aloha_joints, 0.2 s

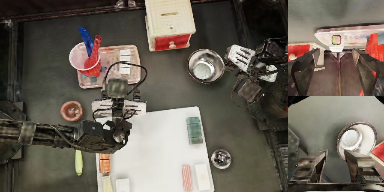R joints -31 -38 64 0 49 -91, 98 -308 85, 13 22 -97, 48 84 26, 37. L joints -12 26 14 59 70 -125, 88 38 67, 81 -12 -58, 15 99 1, 57. Camera -112 -12 714, 25 -2 -97, -11 -99 -1
[-0.214, 0.458, 0.238, 1.036, 1.226, -2.188, 0.99, -0.539, -0.670, 1.111, 0.008, 0.862, -1.585, 0.64]

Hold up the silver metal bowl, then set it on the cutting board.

[-0.215, 0.454, 0.238, 1.036, 1.227, -2.187, 0.99, -0.539, -0.670, 1.110, 0.008, 0.862, -1.585, 0.63]
